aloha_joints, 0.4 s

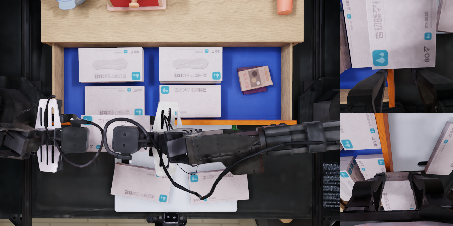R joints 8 16 -4 -6 56 13, -50 41 145, 1 36 -93, -100 5 0, 34. L joints -16 -31 48 7 54 -19, -47 230 135, 0 -34 -94, -100 1 0, 34. Camera 1 -3 755, -1 1 -100, 0 -100 -1
[-0.275, -0.533, 0.832, 0.122, 0.941, -0.339, 0.58, 0.131, 0.282, -0.065, -0.097, 0.975, 0.235, 0.58]

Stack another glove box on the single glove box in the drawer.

[0.004, -0.636, 0.879, 0.012, 0.951, -0.065, 0.57, -0.008, 0.349, -0.168, -0.023, 0.975, 0.051, 0.57]
